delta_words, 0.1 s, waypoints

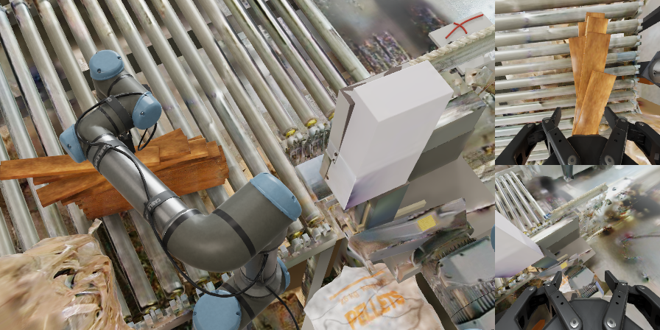R 651 1225 663, 9 87 48, 99 -1 -16, 87. L -322 1353 839, -1 100 -4, 37 -3 -93, 88. Camera 1640, 0 87 49, 100 0 0

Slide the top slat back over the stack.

L left 109 down 8 near 44 tipaway 1 ccw 3 tipright 1 close 1
